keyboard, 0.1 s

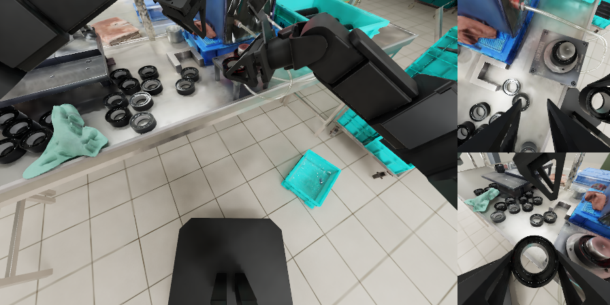R 23 209 361, -79 50 35, 40 0 91, 67. L -80 169 452, 30 88 36, 77 -1 -64, 41. Base. Camera 343, 1 87 49, 100 -2 0

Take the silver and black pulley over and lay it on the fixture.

R> a14 f3 w6 q1 x12 L> a9 s8 k1 e2 l1 x4
